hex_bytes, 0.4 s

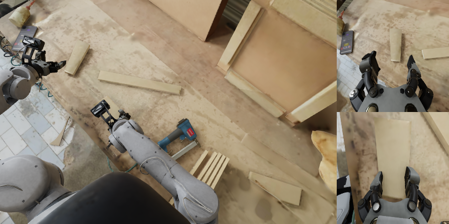R -229 883 282, -37 78 50, 73 -8 67, 60. L -493 773 519, 17 57 80, 96 9 -27, 78. Camera 915, 0 94 34, 100 0 0

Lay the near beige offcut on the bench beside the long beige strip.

7CA80685D800800800D75800800800800800800598
